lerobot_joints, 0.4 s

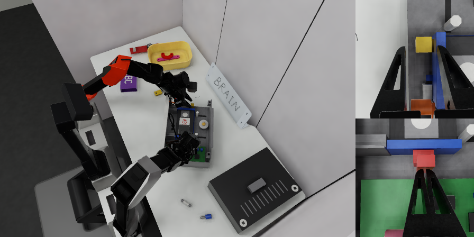R joints 19 102 -60 11 24 -29, 344 -148 114, 35 61 -71, 86 -50 0, 0. L joints -33 137 -124 40 4 -4, 467 37 105, 54 -32 -78, -50 -87 0, 30. Camera 107 -571 1157, 23 45 -86, 90 -45 0
{"right_j1.pos": 18.8, "right_j2.pos": 102.1, "right_j3.pos": -60.4, "right_j4.pos": 11.3, "right_j5.pos": 24.0, "right_j6.pos": -28.9, "right_grip.pos": 0, "left_j1.pos": -32.7, "left_j2.pos": 137.2, "left_j3.pos": -124.3, "left_j4.pos": 39.9, "left_j5.pos": 4.2, "left_j6.pos": -3.8, "left_grip.pos": 29}

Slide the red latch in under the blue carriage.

{"right_j1.pos": 18.8, "right_j2.pos": 102.1, "right_j3.pos": -60.4, "right_j4.pos": 11.3, "right_j5.pos": 24.0, "right_j6.pos": -28.9, "right_grip.pos": 0, "left_j1.pos": -32.6, "left_j2.pos": 136.7, "left_j3.pos": -124.2, "left_j4.pos": 37.6, "left_j5.pos": 3.8, "left_j6.pos": -3.1, "left_grip.pos": 29}
